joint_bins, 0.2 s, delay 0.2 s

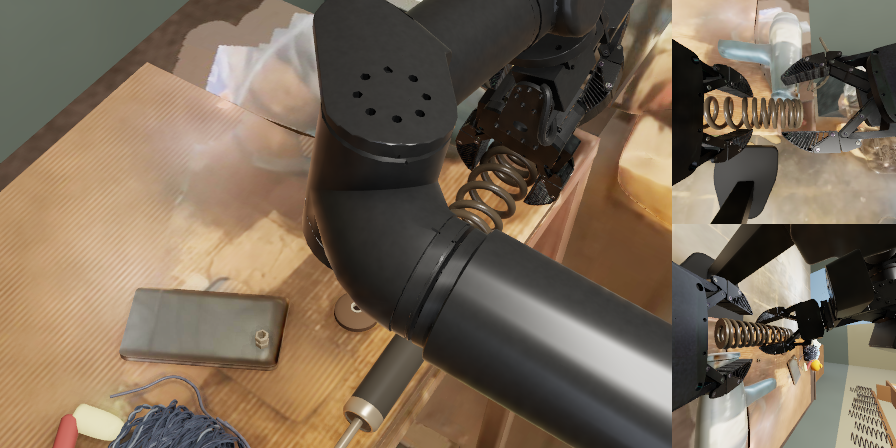R joints -48 -86 66 -109 -53 -6 62, 346 -213 104, -5 86 -50, 100 4 -3, 83. L joints -102 1 -95 -98 112 70 28, 337 -143 70, 20 -24 -95, -98 -4 -20, 60. Camera 83 561 885, 35 -53 -78, -84 -55 0

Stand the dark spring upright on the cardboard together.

128 128 128 128 128 128 128 204 124 128 126 128 130 126 126 48
